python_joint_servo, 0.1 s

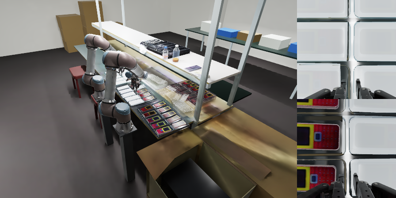R joints 129 -66 107 -130 -90 -47, 355 156 40, 0 0 -100, -100 6 0, 20. L joints 116 -71 116 -134 -90 -60, 401 651 34, 0 0 -100, -100 4 0, 20. Camera -422 -1363 1048, 45 71 -55, 85 -53 0
right.servo_j([2.256, -1.157, 1.870, -2.278, -1.577, -0.813])
right.gripper.move(0.020)
left.servo_j([2.029, -1.248, 2.024, -2.340, -1.577, -1.055])
left.gripper.move(0.020)

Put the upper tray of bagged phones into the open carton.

right.servo_j([2.253, -1.150, 1.874, -2.287, -1.577, -0.800])
left.servo_j([2.030, -1.246, 2.030, -2.346, -1.577, -1.054])
left.gripper.move(0.019)
